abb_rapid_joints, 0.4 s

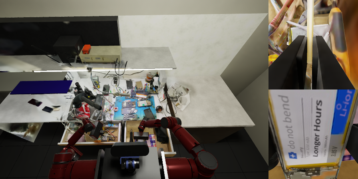R joints -18 113 114 46 -51 40 63, 300 -87 -86, -5 -3 -100, -7 -100 3, 76. L joints -104 -70 127 -115 -44 102 50, 341 310 -18, -10 -33 -94, -98 19 4, 5. Camera -70 -20 1186, 64 -1 -77, -2 -100 -1
T_ROB_R: MoveAbsJ [-18.0,112.8,113.6,46.0,-50.9,40.5,63.0], vmax, fine, tool0;
T_ROB_R: g_MoveTo 76.2;
T_ROB_L: MoveAbsJ [-104.2,-70.2,127.4,-114.6,-44.3,101.5,49.7], vmax, fine, tool0;
T_ROB_L: g_MoveTo 5.1;

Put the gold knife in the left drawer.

T_ROB_R: MoveAbsJ [-26.4,113.5,111.1,38.4,-51.6,39.9,61.1], vmax, fine, tool0;
T_ROB_R: g_MoveTo 35.5;
T_ROB_L: MoveAbsJ [-101.7,-70.2,128.0,-111.8,-42.0,98.0,52.5], vmax, fine, tool0;
T_ROB_L: g_MoveTo 0.0;
